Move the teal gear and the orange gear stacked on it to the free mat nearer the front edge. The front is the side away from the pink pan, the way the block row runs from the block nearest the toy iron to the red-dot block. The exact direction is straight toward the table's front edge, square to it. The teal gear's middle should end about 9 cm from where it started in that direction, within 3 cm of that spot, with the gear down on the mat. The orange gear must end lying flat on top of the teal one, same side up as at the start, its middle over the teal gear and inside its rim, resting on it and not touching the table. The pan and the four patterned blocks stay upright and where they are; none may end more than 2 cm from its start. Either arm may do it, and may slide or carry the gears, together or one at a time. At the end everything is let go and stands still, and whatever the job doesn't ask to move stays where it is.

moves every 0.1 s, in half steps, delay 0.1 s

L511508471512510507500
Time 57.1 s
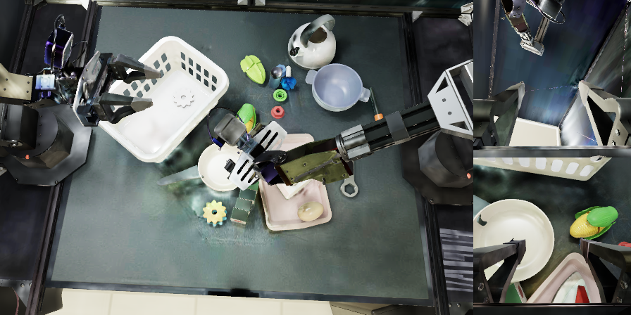C572 R505701322464580547438518423063 L470642328599489499505534594064

L523516445525518513500
L522510449521516511500
L523510443523520511500
L525512437529522513500
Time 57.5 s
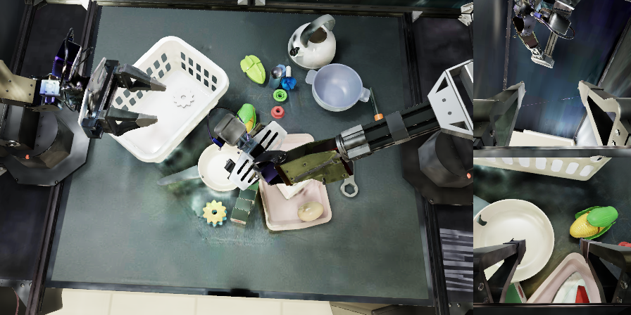C572 R505701322464580547438518423063 L472645321599497490511523597064

L528516427537524514500
L526518421539526514500
L524516425537526512500
L523516431537524512500
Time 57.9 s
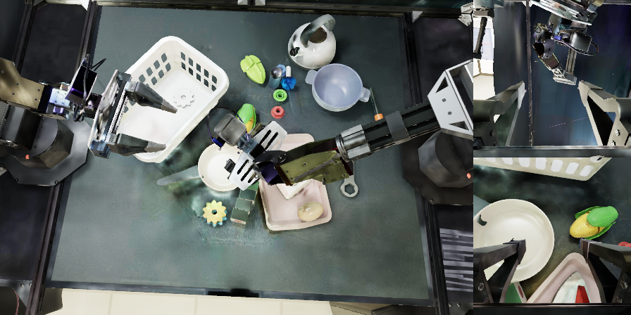C572 R505701322464580547438518423063 L477650309597511476524502597064

L519518435539524510500
L517518435539524510500
L515518439539524510500
L515516441538524508500
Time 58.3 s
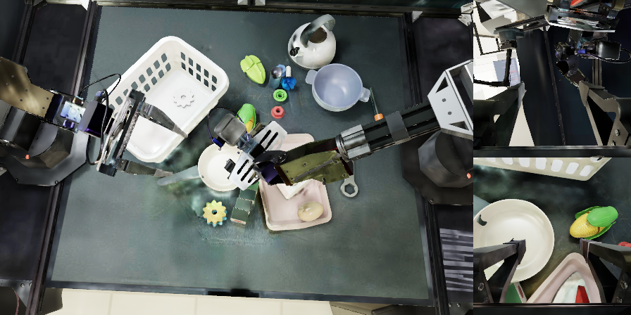C572 R505701322464580547438518423063 L479655299591526468537482591064

L513516443538522508500
L513514445538522508500
L512516449536522508500
L512514453536522506500
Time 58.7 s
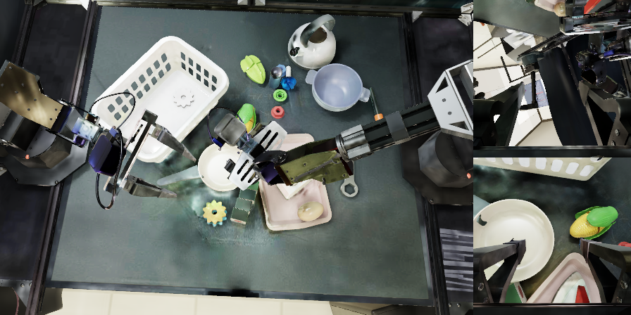C572 R505701322464580547438518423063 L481661291584541464551463578064

L510514455536524506500
L508514458536524506500
L508512460536524506500
L508514464534524506500
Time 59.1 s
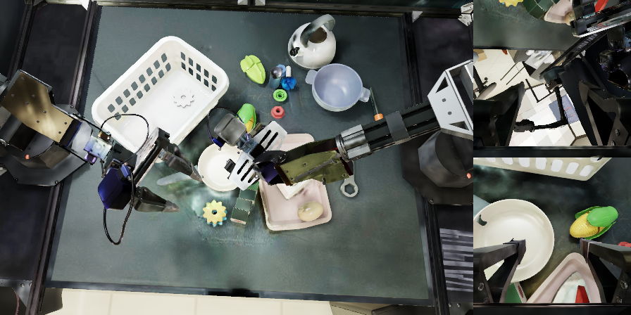C572 R505701322464580547438518423063 L483666285576554465563449559064

L508512466534524506500
L506510468532524506500
L507510470532524504500
L509510472532524504500
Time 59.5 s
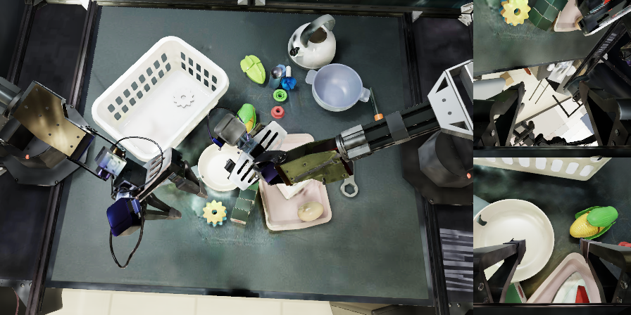C572 R505701322464580547438518423063 L484672281568566469573442535064

L509510476534524506500
L509508478534524506500
L507510482534526506500
L507510484532526506500
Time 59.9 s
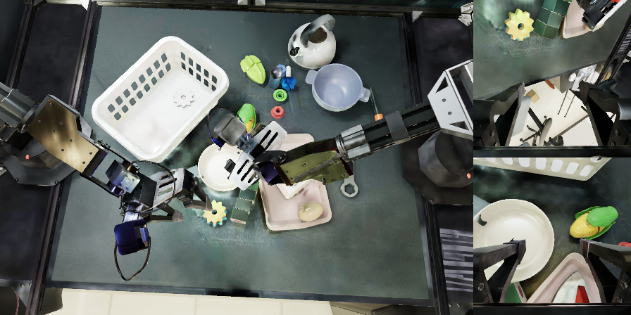C572 R505701322464580547438518423063 L485677279559577476580441509064

L507510488532526508500
L509510488532526508500
L509508490530528509500
L508508490530528509500
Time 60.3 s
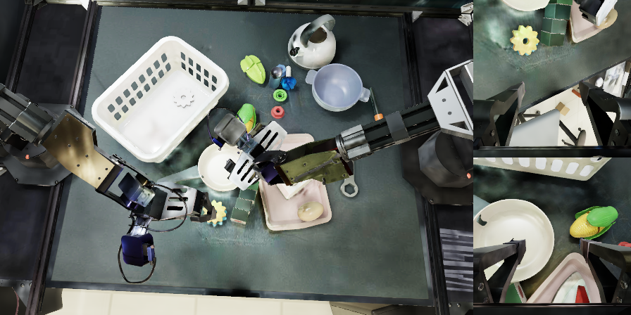C572 R505701322464580547438518423063 L486682279550585485584448483064

L508510496529528511500
L510510496529528511500
L510510498529528511500
L510512500527528513500
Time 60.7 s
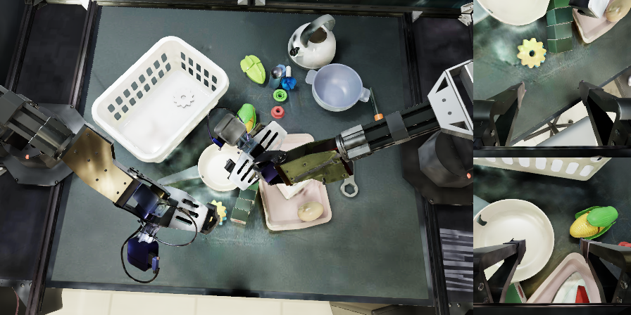C572 R505701322464580547438518423063 L487687280540592495583462459064

L510512502527530513500
L512514503525530513500
L512516505525532513500
L514520509523532513500
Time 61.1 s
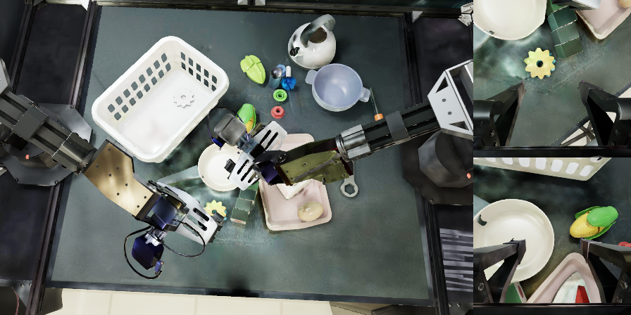C572 R505701322464580547438518423063 L488693281530595505575479437064

L515522513521532513500
L517522515516528509500
L515514511512522505500
L512508505506518504500
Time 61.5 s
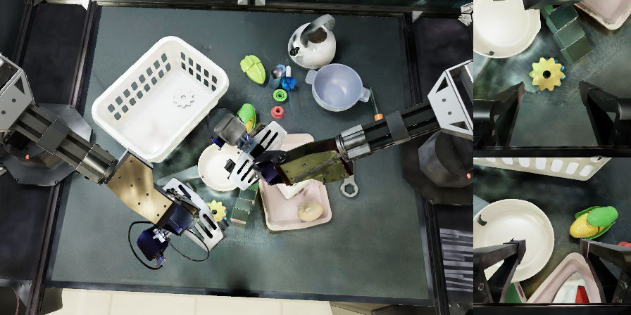C572 R505701322464580547438518423063 L490700284523597512563494423064

L512504503504514502500
L512500501502512500500
L512498499502510498500
L512498499500510498500
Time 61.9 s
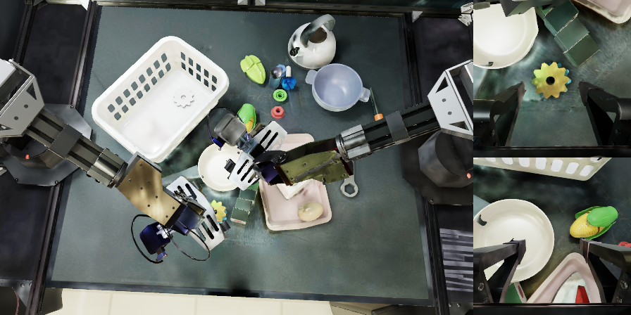C572 R505701322464580547438518423063 L491703285521597513557499418064

L510498502500510498500
L510498502502510498500
L506496502502508500500
L504492500
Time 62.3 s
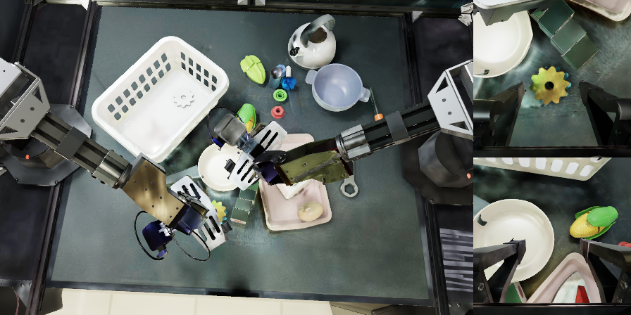C572 R505701322464580547438518423063 L492706286521597513552500414064

L504486498
L506484498
L506484498
L506482498
L506482498
L506482498
L504482498
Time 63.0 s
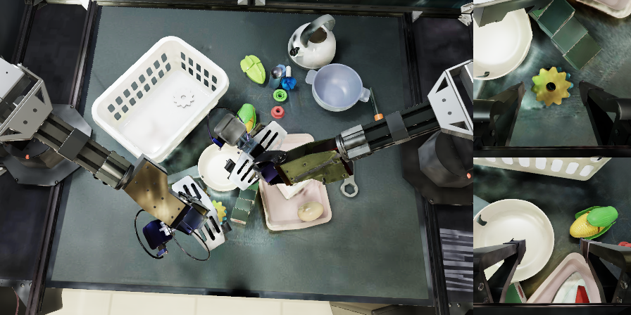C572 R505701322464580547438518423063 L492706286521597514551501414064

L504484496
L504488496
L502490496
L502492496
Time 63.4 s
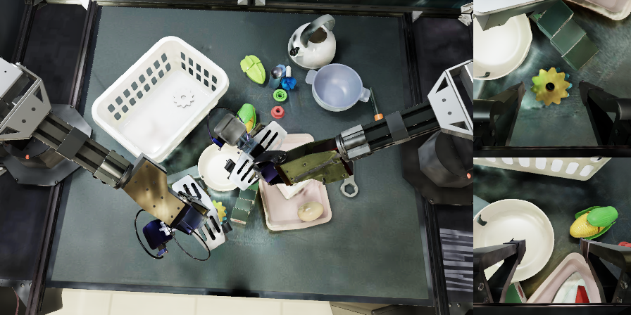C572 R505701322464580547438518423063 L492705286521597513551501414064

L502492496
L502492496
L502492496
L502492496
L502492498
L500496498
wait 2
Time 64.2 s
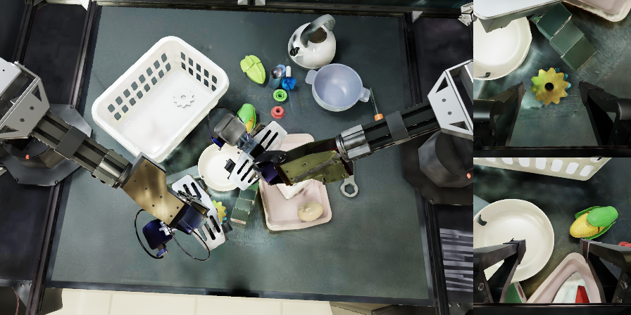C572 R505701322464580547438518423063 L492704286522597513551500414064

hold
L496504500
L492508500
L490508500
L490512504
L490518502
L490516502
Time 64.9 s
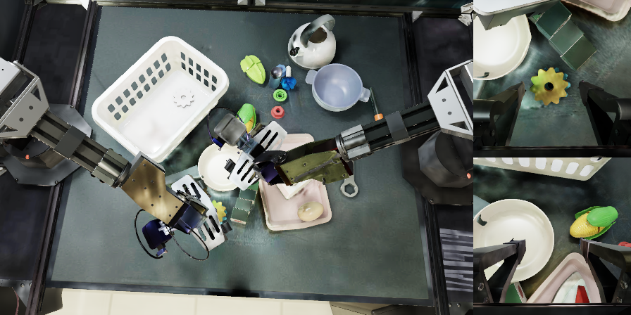C572 R505701322464580547438518423063 L492705286523597512551499414064

L490520502
L490526504
L490526504
L490528502
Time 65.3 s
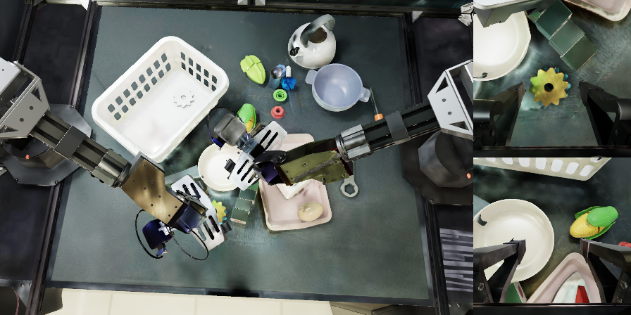C572 R505701322464580547438518423063 L492706286524596512551498414064

L490530502
L490528502
L490528504
L490532504
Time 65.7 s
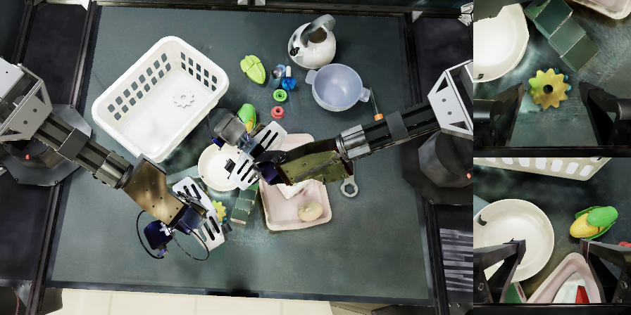C572 R505701322464580547438518423063 L492708286524596512551498414064

L488528505
L488524505
L488518505
L488518505
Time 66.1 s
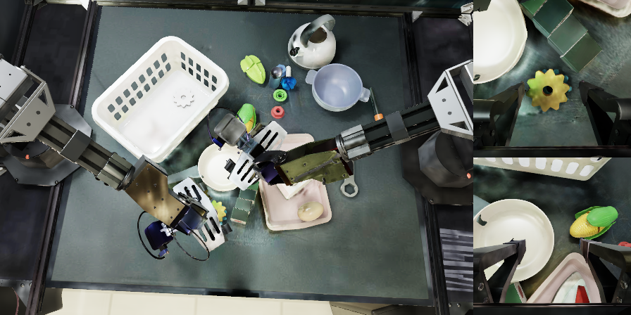C572 R505701322464580547438518423063 L492710286524596512551498414064

L490516504
L490516504
L490516504
L490516504
L488516503
L490514502
L494508502
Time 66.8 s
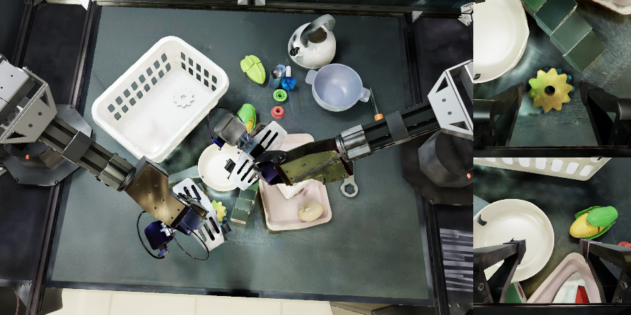C572 R505701322464580547438518423063 L492711286523597512551499414064

L496506502
L496504500
L496504500
L496504500
L496504500
L496506500
L496504500
L496504500
L498504500
L498504500
L498504500
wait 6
L500500498498500500460
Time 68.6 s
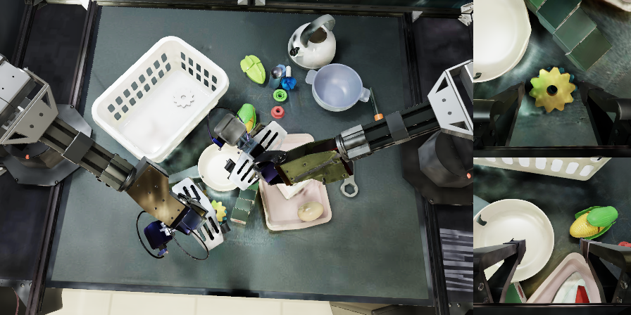C572 R505701322464580547438518423063 L491712286522597513551500414064

L498500498500500500460
L500500500500500500460
L500500502500500500460
L500500500500500500460
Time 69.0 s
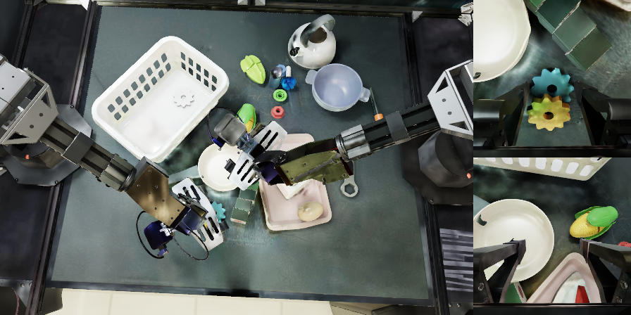C572 R505701322464580547438518423063 L491712286522597513551500414053

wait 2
L498486498
L500472494
L499464472
L501458448
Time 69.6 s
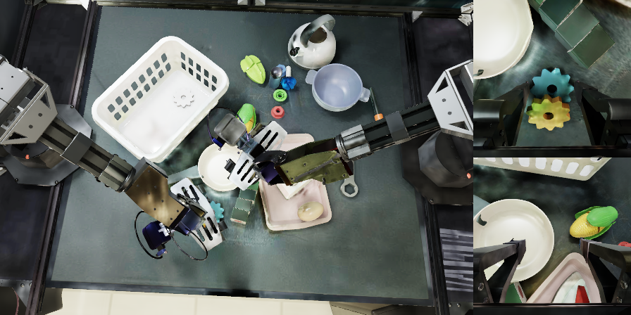C572 R505701322464580547438518423063 L490711286520597514551502414052

L500468426
L500478422
L501488442
L502496454
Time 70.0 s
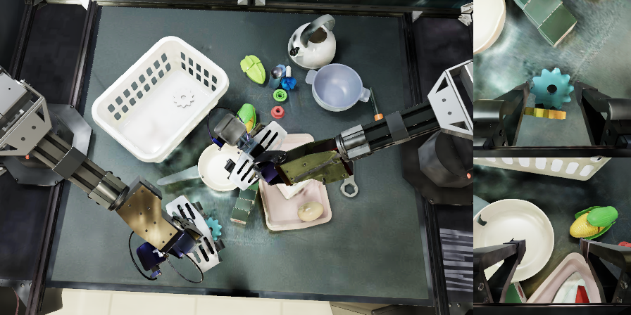C572 R505702322464580547438518423063 L489707274522597513550501413052

L504498460
L504498462
L504498464
L505500472
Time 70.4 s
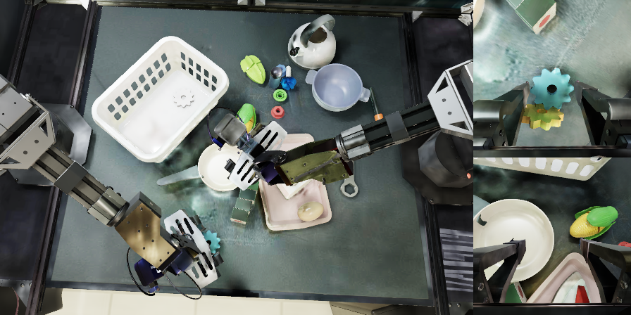C572 R505702322464580547438518423063 L488709268521597513551501414052

L505504480
L505504484
L507500488
L509500490
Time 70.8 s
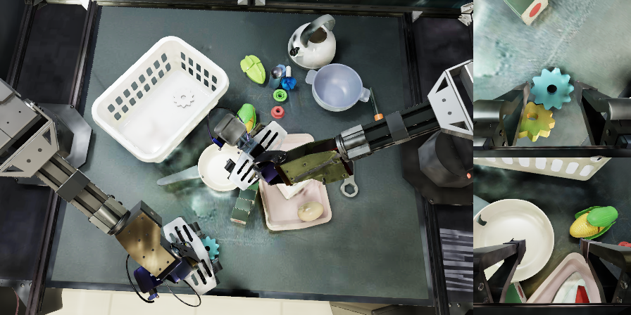C572 R505702322464580547438518423063 L488711266521597514551501414052

L510504492
L510504494
L508500496
L506500496
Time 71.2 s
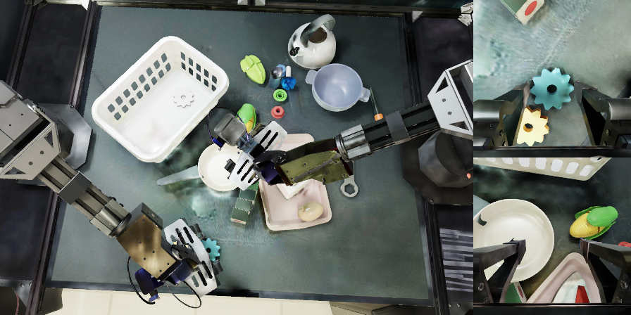C572 R505702322464580547438518423063 L488712266522597513551500414052

L504500498
L504500498
L504500498
L504500498
L504500498
L504500498
L504500498498498500514
L504500498498498500512
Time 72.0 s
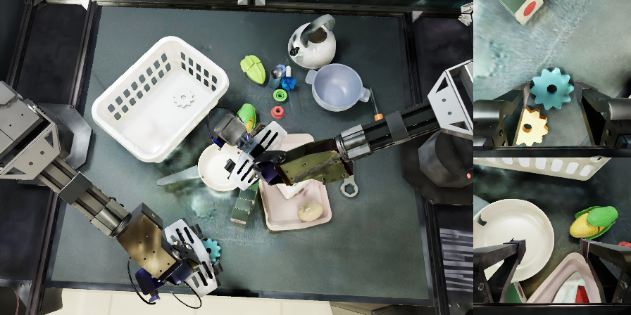C572 R505702322464580547438518423063 L488712265522597513551500414053

L504498500500498498510
L504494498
L504494500
L502496498
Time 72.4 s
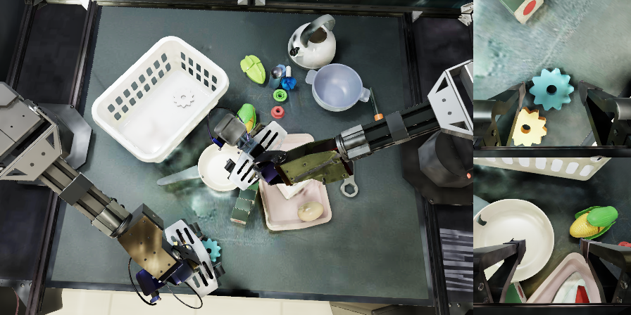C572 R505702322464580547438518423063 L488712265522597513552500414063

L502496500
L502496500
L502496500
L496476500500504500500
L490458500498506500500
L476450501498508500500
L462450502498508498500
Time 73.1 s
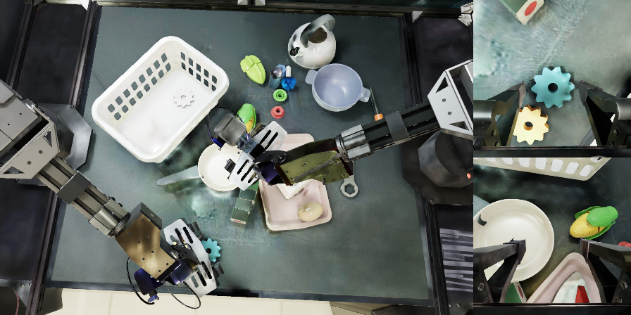C572 R505702322464580547438518423063 L487709266522597513550500413063

L456462502498508498500
L458472500498508498500
L464480502
L480484503
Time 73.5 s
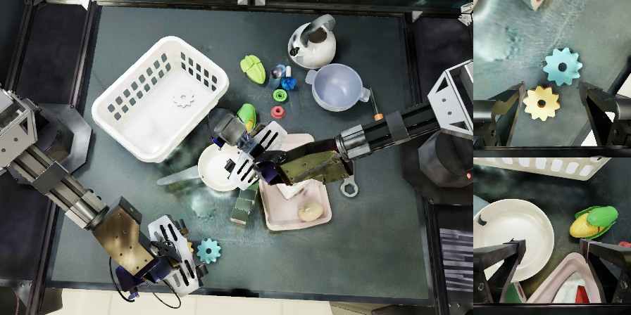C572 R505702322464580547438518423063 L480705266522597512546500411063

L484486501
L484490501500502498500
L482490501
L482490501498504498500
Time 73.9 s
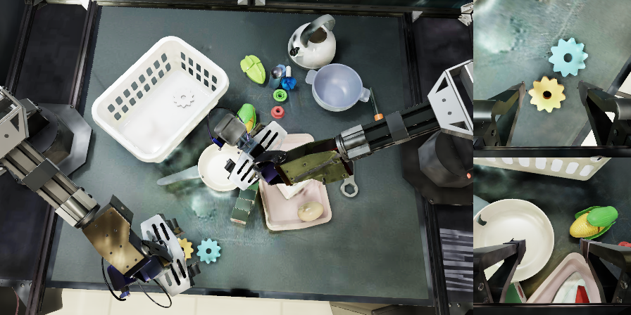C572 R505702322464580547438518423063 L477705266522597512545501411063

L482490501
L484490501
L488490501
L494490500
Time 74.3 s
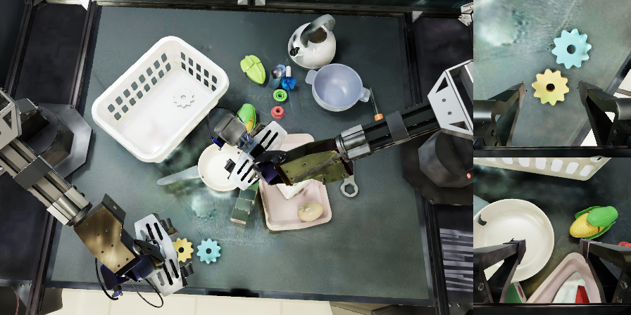C572 R505702322464580547438518423063 L474705266522597511544500410063

L498490502
L498490500
L498492500
L500490500
L500490502
L500490500
L500490500
L500490500
L500490500
L500490500
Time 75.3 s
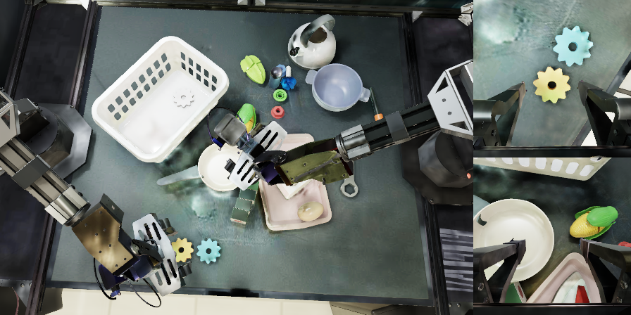C572 R505702322464580547438518423063 L474705266523597511544500410063

L500492500
hold
hold
hold
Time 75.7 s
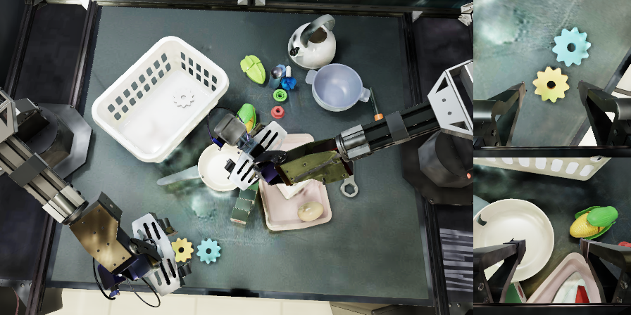C572 R505702322464580547438518423063 L474704266523597510544499410063

hold
L496506500502504498500
L492510500502508496500
L494508500502506498500
L496510498502506498500
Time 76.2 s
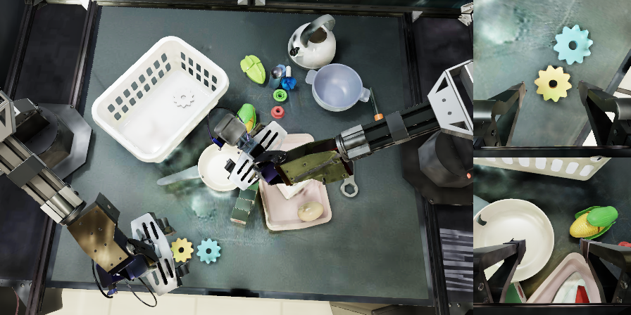C572 R505702322464580547438518423063 L473705266525596510541499409063

L500514502502506496500
L500512500502506496500
L500516500502506496500
L500518500502506496500
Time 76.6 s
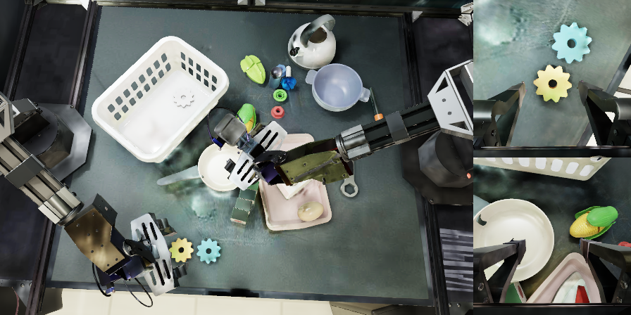C572 R505702322464580547438518423063 L472706266528596510538499408063

L500516500502506498500
L498520502502506498500
L498524502502506498500
L498522500502506498500
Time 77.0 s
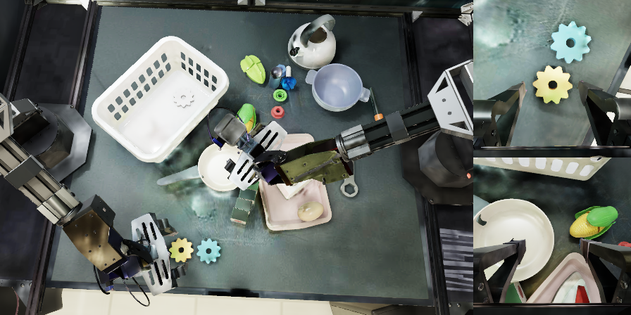C572 R505702322464580547438518423063 L473708266530595509535498406063

L498522502504506498500
L500524500504508498500
L498522502504506500500
L498516502
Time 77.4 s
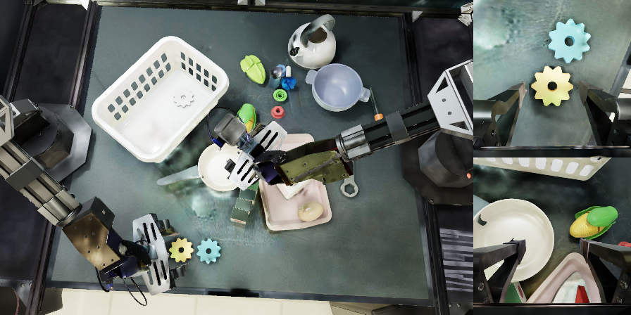C572 R505702322464580547438518423063 L473710266533594509531498405063

L498512504
L498512502
L498512502
L498510502
L498510502
L498510502
L498510502
L498510502
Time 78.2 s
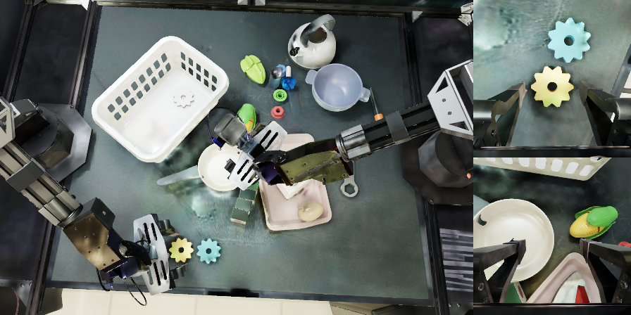C572 R505702322464580547438518423063 L473711266533594509531499405063

L498508502
L498506502
hold
hold
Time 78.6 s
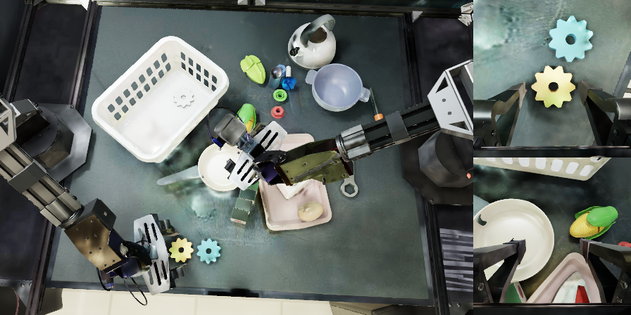C572 R505702322464580547438518423063 L472712266532594510531500405063

hold
L500502500
L502504500
L504502500
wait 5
L502500500500500500494
L502500500500500500494
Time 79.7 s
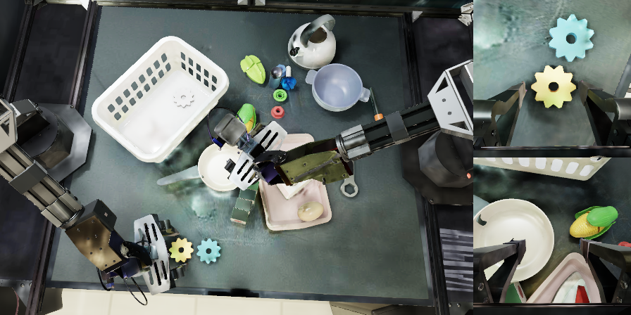C572 R505702322464580547438518423063 L473712266532594510531499405061

L500500500500500500489
L500500500500500500489
L500500500500500500489
L502498500500500500489
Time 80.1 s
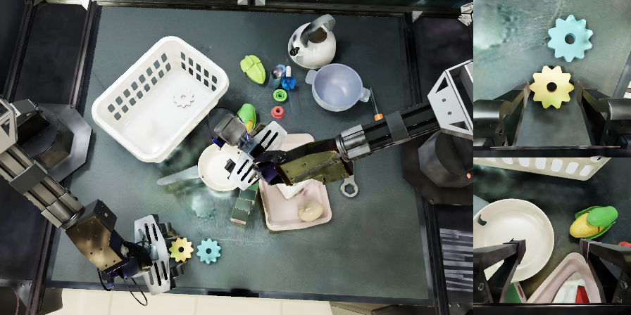C572 R505702322464580547438518423063 L473712266532594510531499405052

L502500502500500500494
L500500502500500500494
L500498500500500500494
L500498500500500500504
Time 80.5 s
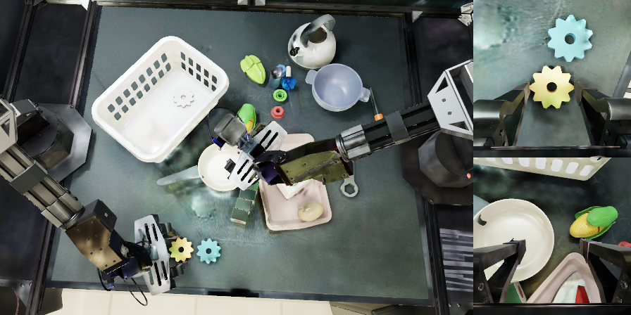C572 R505702322464580547438518423063 L473712266532594510531499405052

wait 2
L500478500494498494500
L498458498486496493500
L496454500475488489500
L496462500467480490500
L496470502464476492500
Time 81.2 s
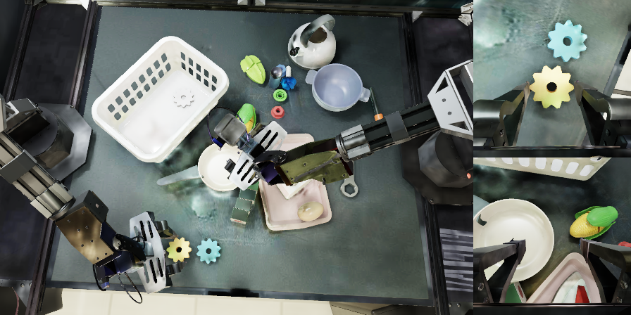C572 R505702322464580547438518423063 L472707265537593501536487408052

L496474502464474494500
L496474502462474494500
L494476502462474494500
L494478502462474496500
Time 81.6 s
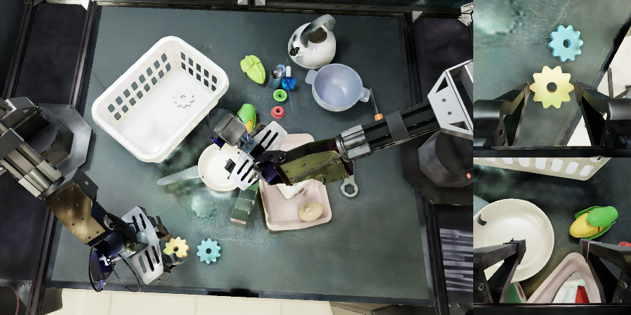C572 R505702322464580547438518423063 L471703265541590487548466419052

L492480500462476496500
L492482500462474498500
L492482500462474498500
L490484500462474500500
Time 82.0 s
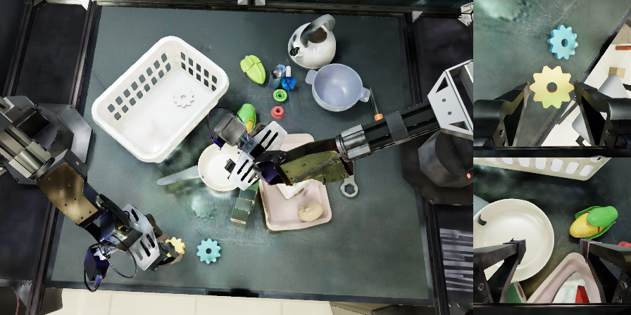C572 R505702322464580547438518423063 L469700265546585473559449437052

L490486500462476500500
L488486501462476502500
L488486501460476502500
L488488501460476504500
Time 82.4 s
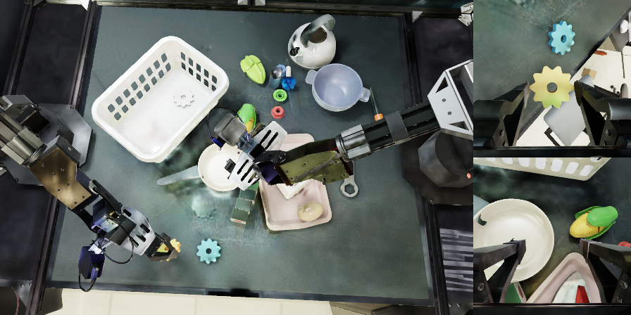C572 R505702322464580547438518423063 L467698265550578462566437459052

L488490501460474504500
L488494501460474506500
L488494501460474508500
L486496499460474508500
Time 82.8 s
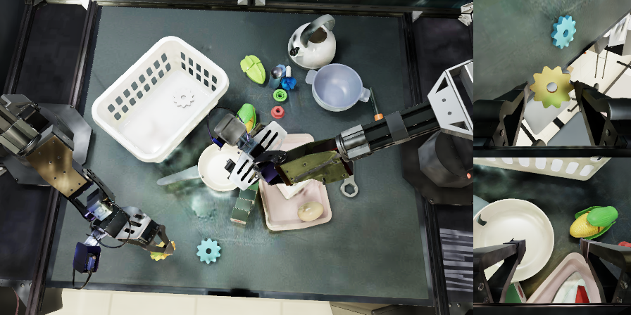C572 R505702322464580547438518423063 L465696264553569452573433484052

L486496499460476508500
L486496499460476510500
L486498501463478512500
L486498501463478512500
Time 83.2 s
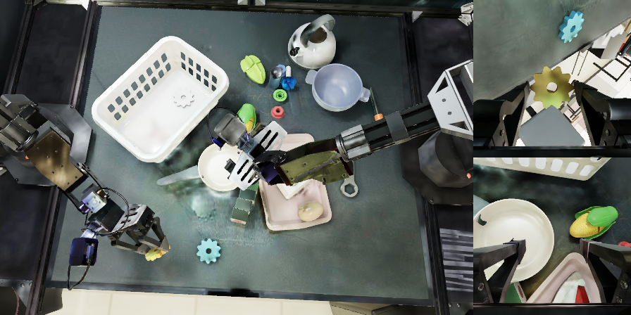C572 R505702322464580547438518423063 L462696263557561444577437510052

L486500501463478512500
L486506501463478514500
L484508501463480516500
L482510501463480516500
